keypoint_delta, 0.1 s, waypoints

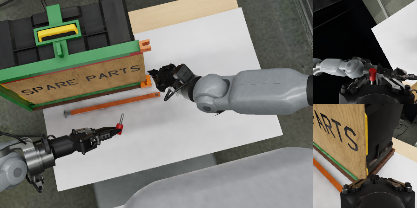R -25 1111 349, -57 71 41, 57 0 82, 0. L -105 905 126, 89 32 33, -44 81 39, 17. Camera 1197, 0 98 21, 100 0 0

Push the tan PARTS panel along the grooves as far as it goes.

R479500495499500498499500499 L500499501507488492493515505
